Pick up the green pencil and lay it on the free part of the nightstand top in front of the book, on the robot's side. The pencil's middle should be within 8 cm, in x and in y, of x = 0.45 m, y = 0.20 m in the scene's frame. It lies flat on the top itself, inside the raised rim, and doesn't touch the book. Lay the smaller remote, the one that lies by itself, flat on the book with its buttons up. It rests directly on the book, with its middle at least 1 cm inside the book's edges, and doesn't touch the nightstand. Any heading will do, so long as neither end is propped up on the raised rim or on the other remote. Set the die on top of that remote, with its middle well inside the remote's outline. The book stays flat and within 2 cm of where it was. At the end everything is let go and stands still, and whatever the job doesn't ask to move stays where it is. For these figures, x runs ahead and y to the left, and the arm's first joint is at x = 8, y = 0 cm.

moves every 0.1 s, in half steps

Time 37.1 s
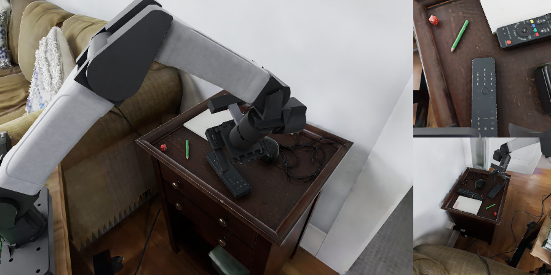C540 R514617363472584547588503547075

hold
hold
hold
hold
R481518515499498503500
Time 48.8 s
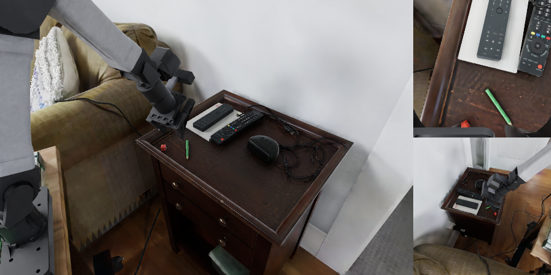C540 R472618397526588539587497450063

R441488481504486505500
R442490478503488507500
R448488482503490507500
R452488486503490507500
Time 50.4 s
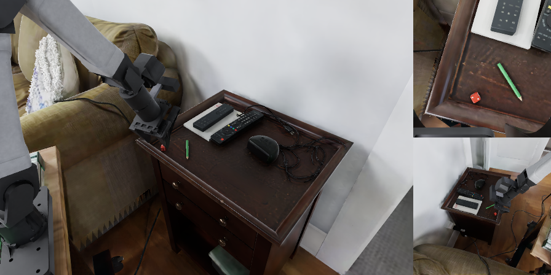C540 R462618388521590537589498455063

R484494503504496505500
R491498500
R495500498
hold
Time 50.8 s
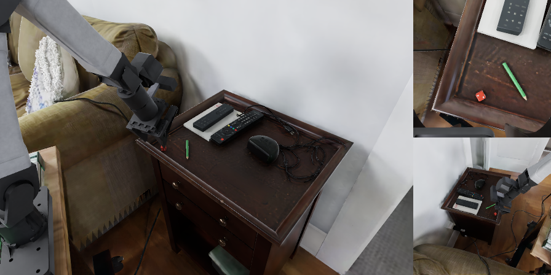C540 R460618388519590539590500456063

hold
hold
R506508519500500500472
R512516536500500500472
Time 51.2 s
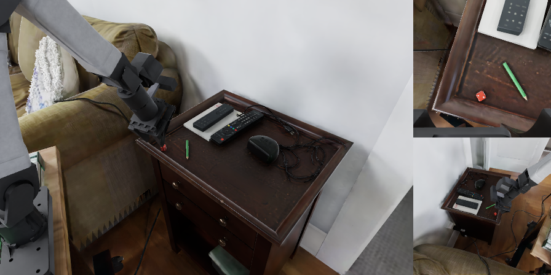C540 R460618389518590539590500456039

R516526550500498500485
R519534553500500500507
R519536546
R515534539
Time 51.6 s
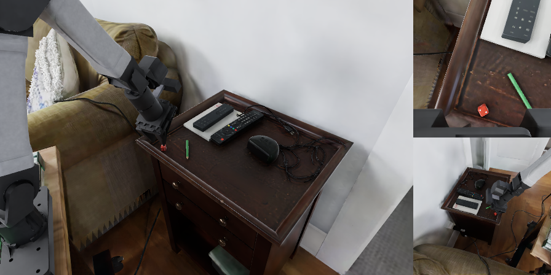C540 R462623394518591538591500457034

R514524531
R512522526
R512522526
R511520524
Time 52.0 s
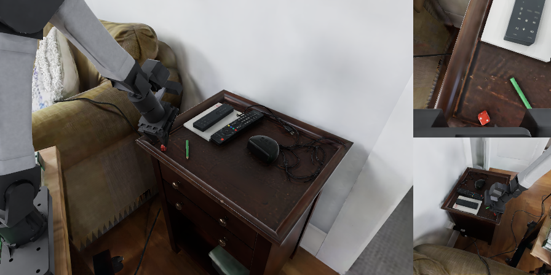C540 R462625396517591538591501458034

R509522520
R511522519
R511520519
R509522516
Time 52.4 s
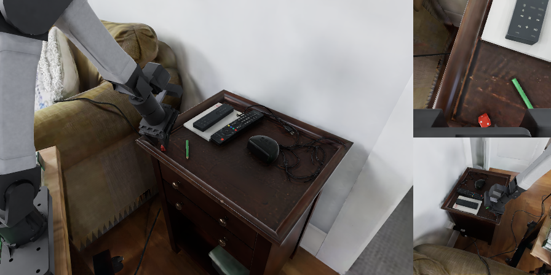C540 R462627396517591538591501458034

R511522515
R510522513
R509520509
R509516509
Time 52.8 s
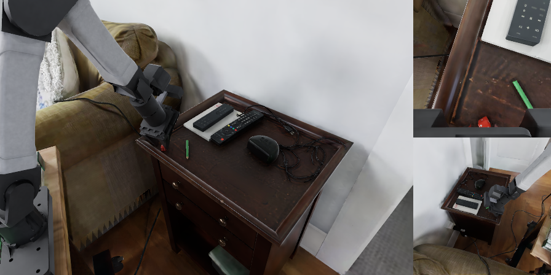C540 R462629397518590539591501458034

R509516509
R509514509
R509514509
R508510507
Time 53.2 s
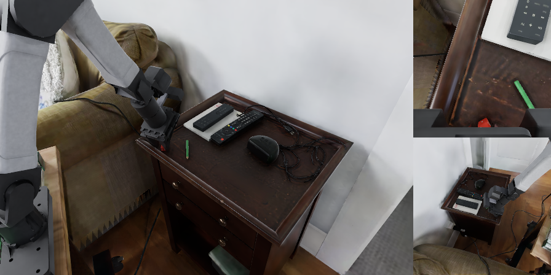C540 R462630397517591538591501458034

R509502509
R508498507
R506498504
hold
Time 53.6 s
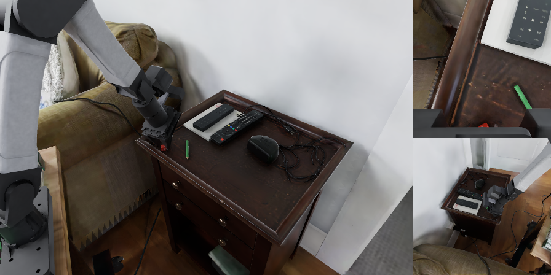C540 R463630398518590539590501457034

hold
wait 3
R499500498500500500473
R499502498500500500473
R499500498500500500486
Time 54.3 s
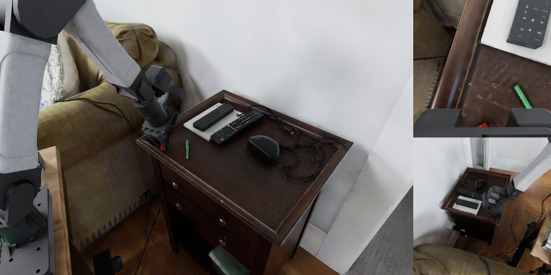C540 R463630398518590539590501457015

R499502498500500500493
R499502498500500500493
R498502496500500500493
R499460498
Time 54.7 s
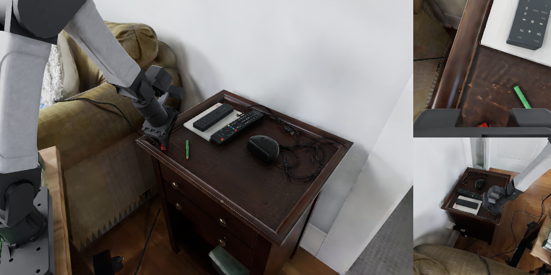C540 R463630398518590539590501457015

R497418499
R517382519
R541358547508498494490
R560392569512498492490
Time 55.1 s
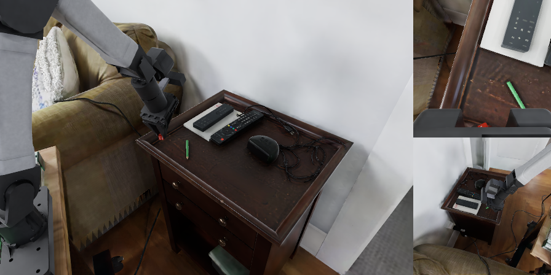C540 R465617400516592535590500457015

R572430573512498492490
R576464562507498497490
R553496535
R548508529497496503490
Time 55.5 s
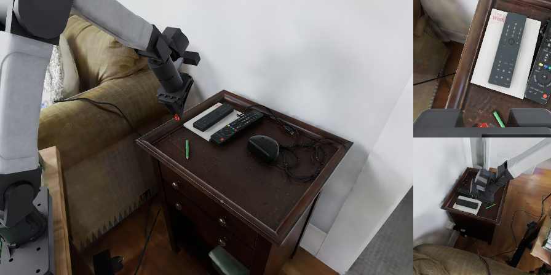C540 R475611411519590539590500456015

R552502538497494503490
R567496555
R555492543
R553494540
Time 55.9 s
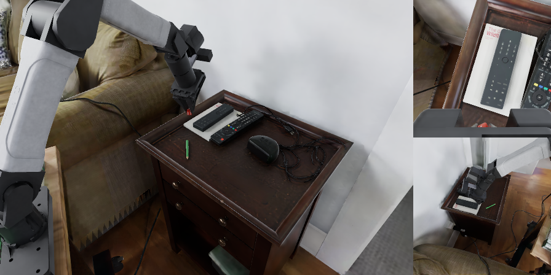C540 R484611419518590538590500457015

R556498541
R568502553502498499490
R557502538
R549520531
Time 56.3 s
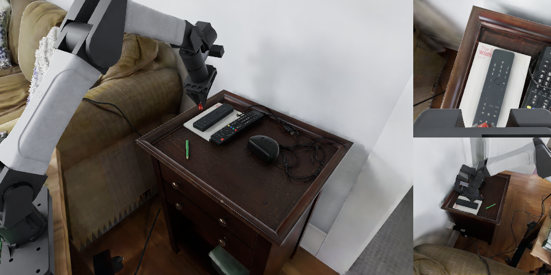C540 R493611427519590539590500456015

R543532527
R540542526
R526534510
R524526509502498499490
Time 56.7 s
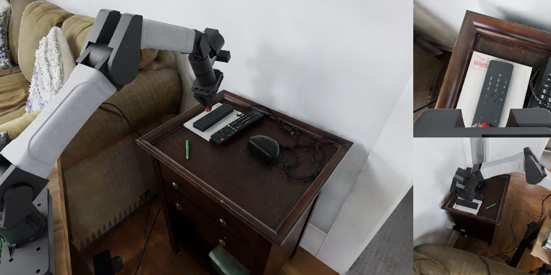C540 R498618432519590539590500456015

R524516513507498497490
R525512517508498494490
R519510509505498498490
R512514497
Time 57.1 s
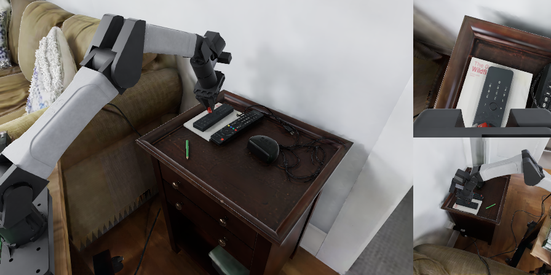C540 R499620434521589542590499456015

R507514492498498501490
R502516486495498504490
R499522478494498505490
R498526477492498506490
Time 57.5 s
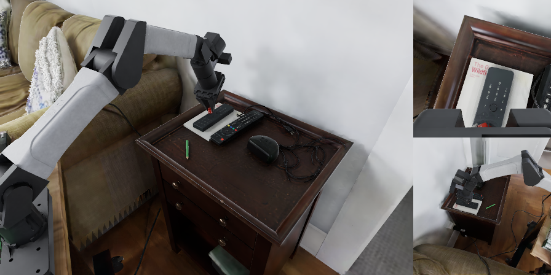C540 R500620434521589542590500456015

R496526477492498506490
R496526477492498506490
R499522478494498505490
R500520480494498505490
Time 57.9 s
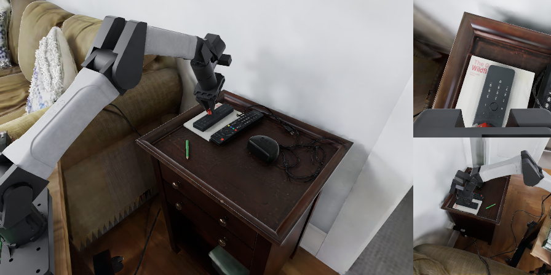C540 R499621434520589541590500456015

R500518480495498504490
R501518482495498504490
R501518482495498504490
R501516482495498504490
R498516486495498502490
R493514490
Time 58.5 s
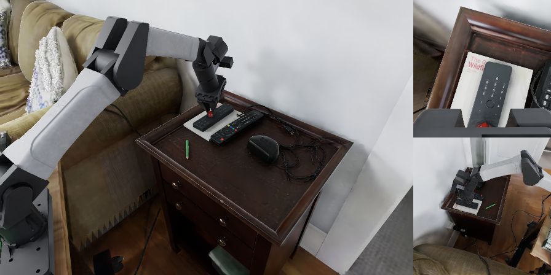C540 R500623432519590540590500457015

R494508496
R496504500
hold
R497496503
